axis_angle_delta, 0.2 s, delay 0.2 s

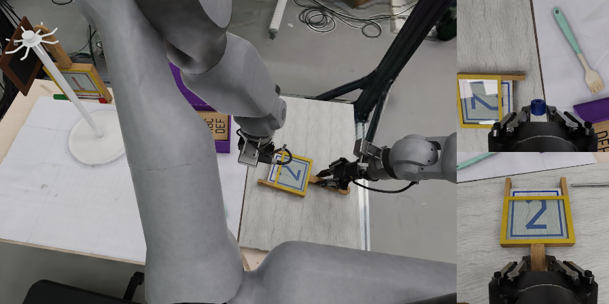R 393 -41 20, 8 51 -85, 99 -17 -1, 22. L 400 156 98, 15 -2 -99, 14 99 0, 24. Camera 6 173 872, 46 7 -88, 15 -99 0

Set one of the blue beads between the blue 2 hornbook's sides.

right position: 0.0 0.0 0.0; rotation: 0.03 -0.97 0.26 0.1; gripper: 0.0
left position: -1.4 -2.5 -4.4; rotation: -0.16 0.23 -0.96 2.0; gripper: 0.0
